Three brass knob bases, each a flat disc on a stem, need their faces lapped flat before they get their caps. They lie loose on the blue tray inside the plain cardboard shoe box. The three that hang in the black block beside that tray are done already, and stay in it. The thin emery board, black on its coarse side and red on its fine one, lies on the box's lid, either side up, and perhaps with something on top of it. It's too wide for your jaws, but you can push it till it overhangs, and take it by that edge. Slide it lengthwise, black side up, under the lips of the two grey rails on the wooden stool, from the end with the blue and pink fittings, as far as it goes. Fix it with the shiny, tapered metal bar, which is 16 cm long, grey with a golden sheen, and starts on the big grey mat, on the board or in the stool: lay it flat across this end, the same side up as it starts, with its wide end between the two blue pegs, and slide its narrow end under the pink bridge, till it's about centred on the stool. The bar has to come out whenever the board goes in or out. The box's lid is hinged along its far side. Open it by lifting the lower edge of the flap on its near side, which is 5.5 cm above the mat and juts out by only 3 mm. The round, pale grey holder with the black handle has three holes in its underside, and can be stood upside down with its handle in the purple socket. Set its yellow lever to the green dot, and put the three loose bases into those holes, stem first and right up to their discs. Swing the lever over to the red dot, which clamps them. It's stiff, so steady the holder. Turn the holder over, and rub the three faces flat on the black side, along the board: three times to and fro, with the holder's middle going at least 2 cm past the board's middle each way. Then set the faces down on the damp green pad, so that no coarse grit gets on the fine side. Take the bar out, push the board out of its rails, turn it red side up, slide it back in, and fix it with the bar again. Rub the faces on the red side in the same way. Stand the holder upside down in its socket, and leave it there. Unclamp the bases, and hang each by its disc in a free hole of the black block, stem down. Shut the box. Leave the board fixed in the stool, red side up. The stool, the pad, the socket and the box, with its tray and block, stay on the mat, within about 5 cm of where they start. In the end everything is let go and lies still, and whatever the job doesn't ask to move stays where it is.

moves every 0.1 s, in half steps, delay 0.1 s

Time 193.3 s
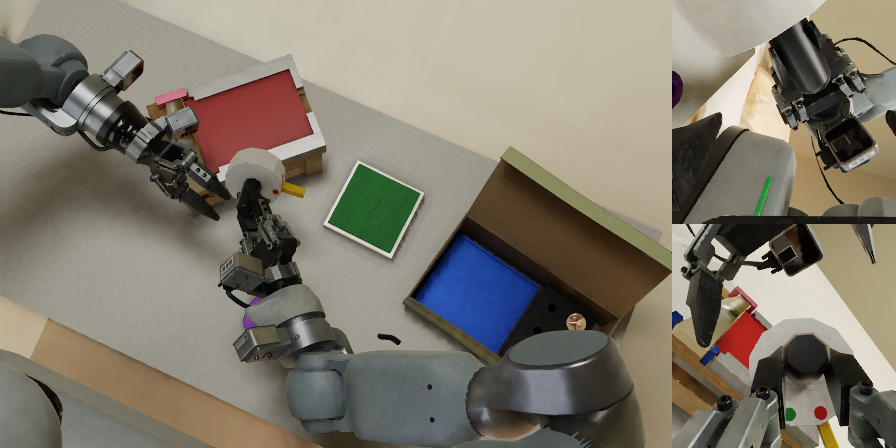C575 R464780336461514591554423535024e554699262 L464778329578520440527404503100e368682345

R532504429544478476490 L509504505
R532504429544478476490 L500504504
R528504435540480476490e509526446 L497502504
R525504443536482478490e514526437 Le521486507
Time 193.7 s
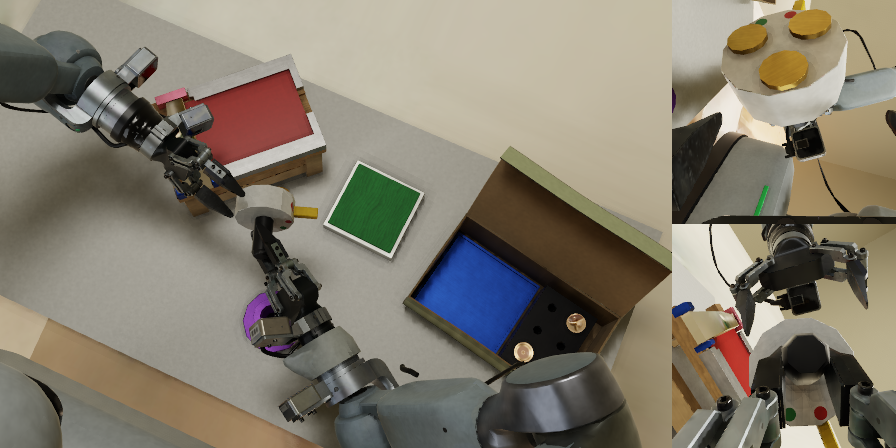C575 R468779322445492583536408515024e554703257 L467778330577520440527404503100e373681346

R525502465527492487490 Le527484509
R515500481518496491490 L497504499
R506498490509498496490e505506478 L496502500
R502498495e506504479 L498500501
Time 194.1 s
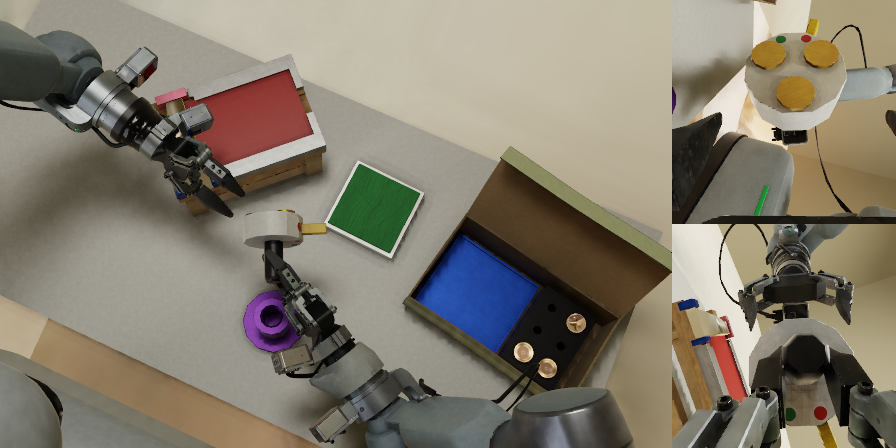C575 R471779316438484577526404501024e556706249 L467778330577520440527404503100e376679347

R506500499
hold
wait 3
L512504492
L523508484500502500500
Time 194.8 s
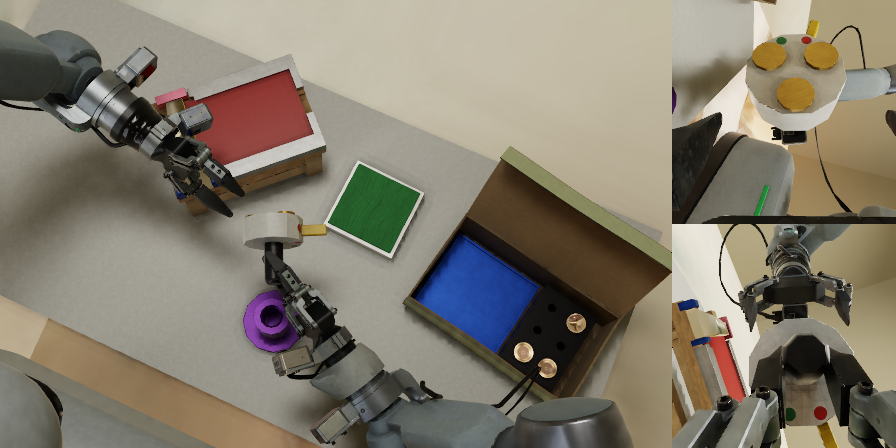C575 R472779315438484577526403501024e556707247 L467778330578521440527404502100e376679347

L535510472
L541512466497504499500
L541512465e543516501
L541512466496504497500e545516500
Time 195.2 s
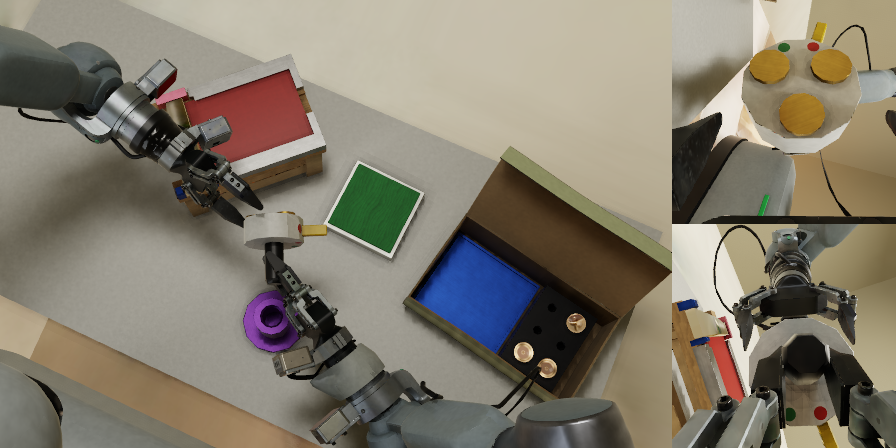C575 R472779315438484577526404501024e556707247 L474780325577520439527404503100e380681348

L525512474499504498489
L517510485500500500489
L510506493500500500460
L505500493500502500460
